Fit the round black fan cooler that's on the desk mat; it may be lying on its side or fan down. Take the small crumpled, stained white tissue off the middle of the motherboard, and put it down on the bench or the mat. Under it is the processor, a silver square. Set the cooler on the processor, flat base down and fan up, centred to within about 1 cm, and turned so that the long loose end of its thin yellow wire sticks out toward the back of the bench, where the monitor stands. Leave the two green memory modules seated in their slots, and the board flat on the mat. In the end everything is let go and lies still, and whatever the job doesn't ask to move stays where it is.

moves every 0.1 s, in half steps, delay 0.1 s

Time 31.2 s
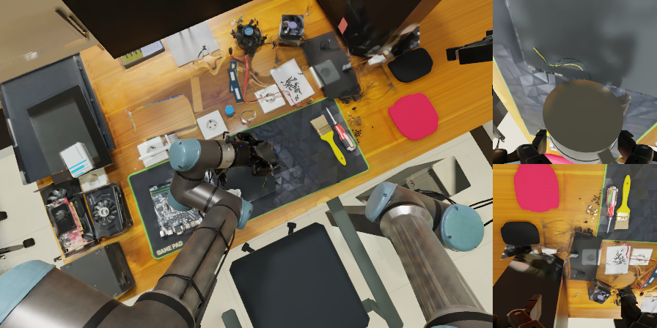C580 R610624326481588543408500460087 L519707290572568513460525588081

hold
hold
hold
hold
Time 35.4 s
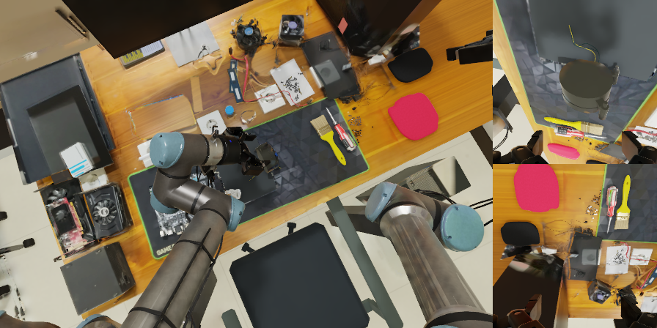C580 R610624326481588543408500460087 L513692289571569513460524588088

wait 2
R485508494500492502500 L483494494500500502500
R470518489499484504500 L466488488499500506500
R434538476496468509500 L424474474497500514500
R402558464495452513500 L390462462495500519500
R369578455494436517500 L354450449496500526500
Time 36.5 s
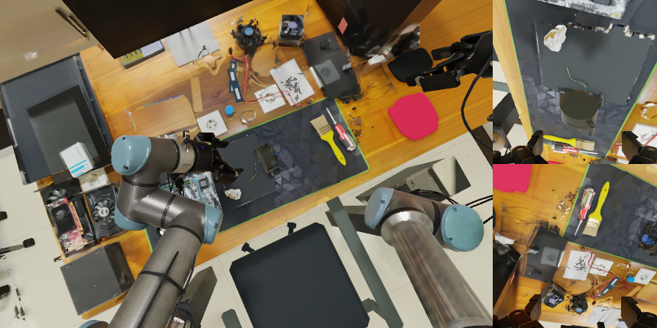C580 R589636320460587529428490431087 L490685282560579511457521588088

R326626434490414524500 L290444422493500537500
R330630435493416523500 L288448421493500539500
R334636436493418523500 L288450423493500539500
R339640435493420523500 L288456423493500539500
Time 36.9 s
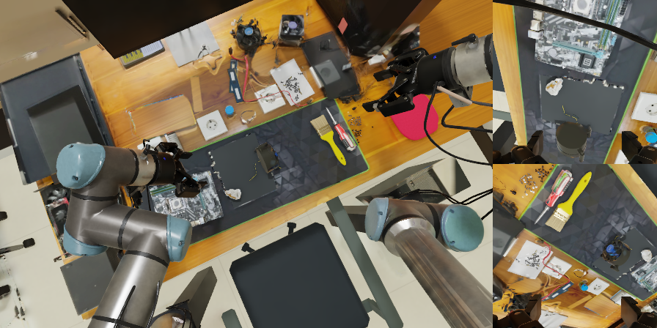C580 R568651312445583509459482411087 L465679273547588509454516587088

R340644436493420521500 L286460423493500537500
R344648437493422521500 L286466423493500537500
R346650437493424521500 L286470423493500537500
R354648441491426520500 L284476422493500539500
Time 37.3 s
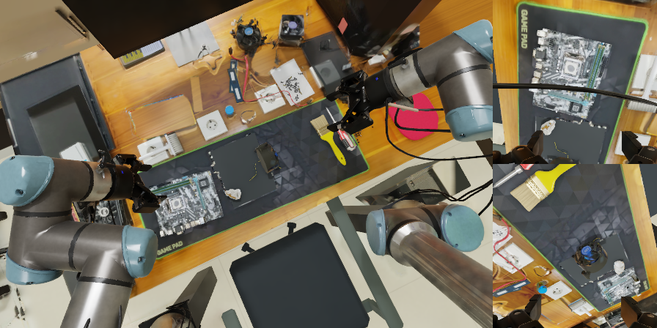C580 R549668305438577486492477403087 L439674264532594506452511587088

R361646443492430519500 L284480422493500539500
R378630449494438517500 L289486426493500539500
R393614456494446515500 L297488428493500537500
R418588466497460512500 L320492435494500534500
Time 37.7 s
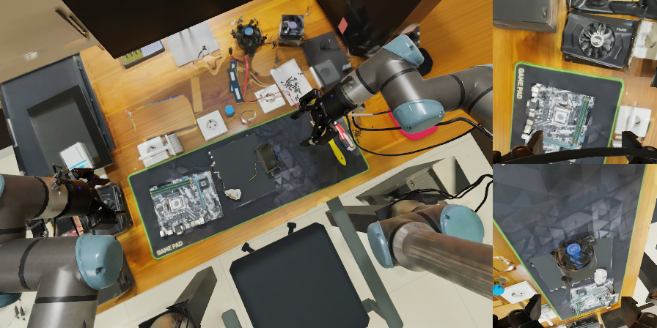C580 R533685299439572466522474406087 L413672255516599503450506587088

R438568475498468510500 L341494442495500530500
R459544484499480506500 L377494455495500521500
R476526490499488504500 L405496465496500518500
R487514495500494502500 L440496478498500510500
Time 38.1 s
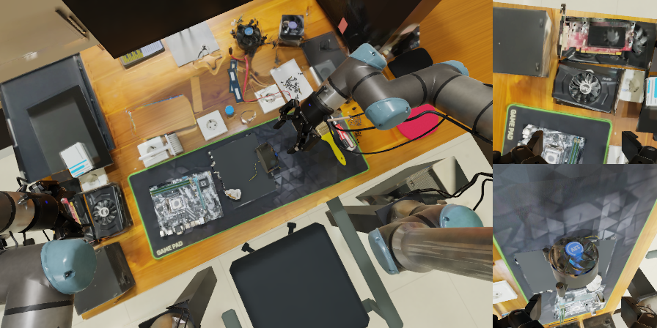C580 R524694295442569456537474411087 L394672248504600501450501587088

R492506498 L462496487499500506500
R496502499 L479498493
L490498498
L494498499
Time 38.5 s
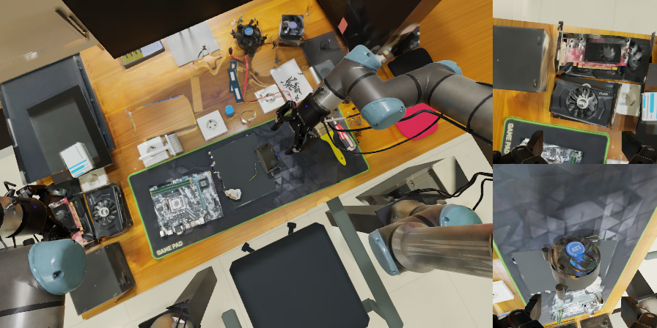C580 R523695295442568455538474411087 L388671246501600500450501587088

hold
hold
hold
hold
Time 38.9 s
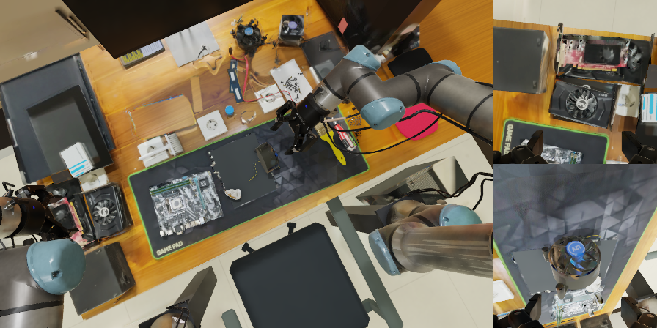C580 R523695295442568455539474411087 L388671246500600500450500587088

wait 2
R493514494
R484528488
R471554475500496500500
R461576464
R458584461
R458588459498494500500
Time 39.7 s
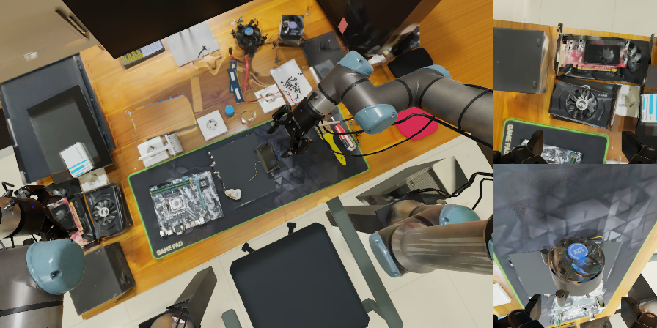C580 R520700293443568455539475412087 L388671246500600500450500587088

R469576466
R480562473
R490542481
R495528488
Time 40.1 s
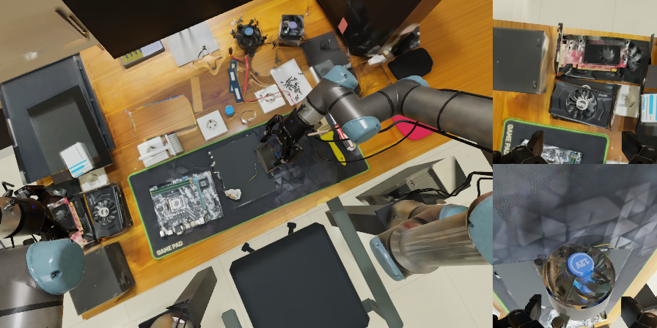C580 R516709289444568453541474413087 L388671246500600500450500586088

R497516493
R499508496
R501504496
R501504496
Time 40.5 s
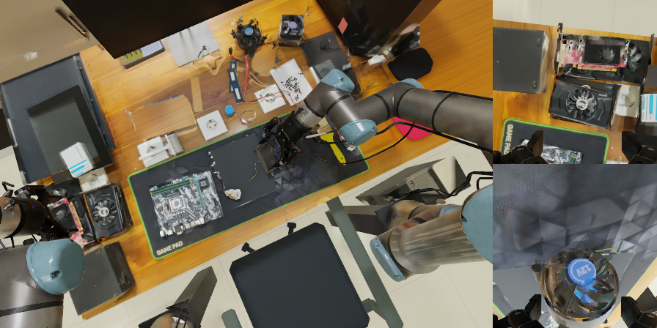C580 R515712288444568453542474413087 L388671246500600500450500587088

R501502496
hold
hold
hold
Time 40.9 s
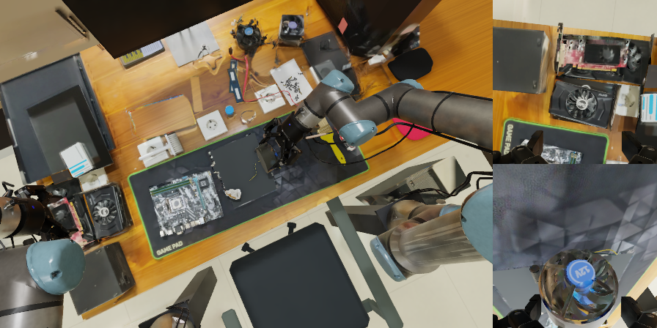C580 R516712288444568453541474413087 L388671246500600500450500587088

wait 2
R500498502
R499496504
R499496504
R499496504
R499496504
R499498504
hold
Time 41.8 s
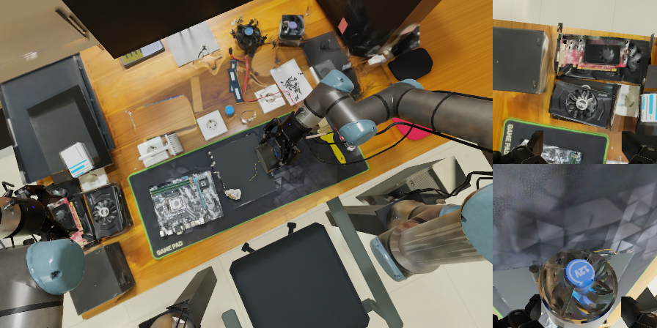C580 R515712288444568453542474413087 L388671246500600500450500587088

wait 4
R500500500500502500460
R500500500500502500460
R500500498500500500460
hold
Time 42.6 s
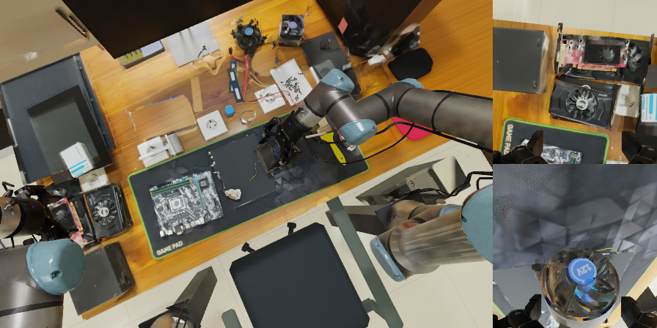C580 R515712288444568453541474413084 L388671246500600500450500587088

R501500496500500500460
R500502498500500500460
R500502498500500500460
hold
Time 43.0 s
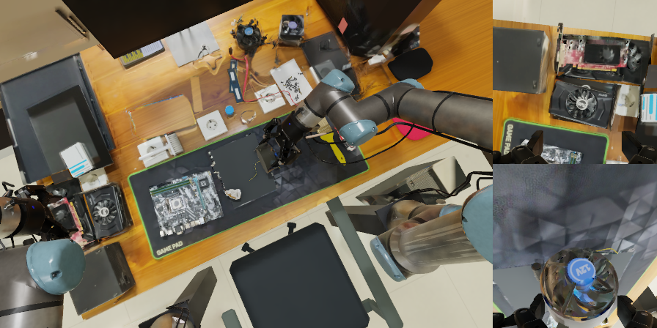C580 R515712288444568453541474413081 L388671246500600500450500587088

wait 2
R500494498
R500488498
R500484498
R500482500
R498486501
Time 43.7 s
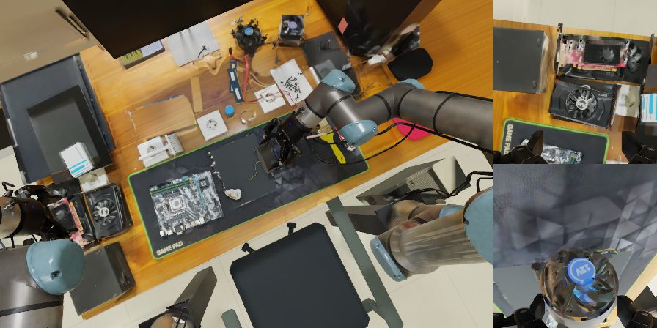C580 R516711288444568453541474413081 L388671246500600500450500587088

R497490503
R497492503
R498494501
R498496501
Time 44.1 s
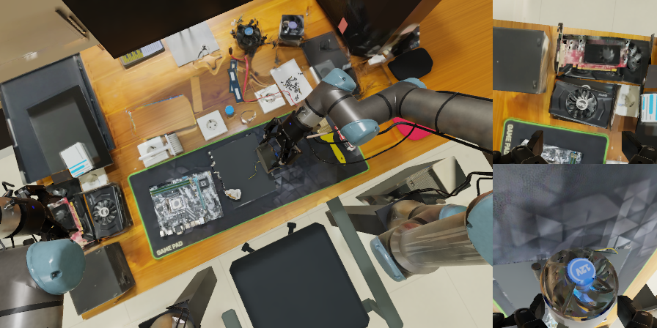C580 R515710288444568453541474413081 L388671246500600500450500587088

hold
hold
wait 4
R498484500502498499490
R497466497
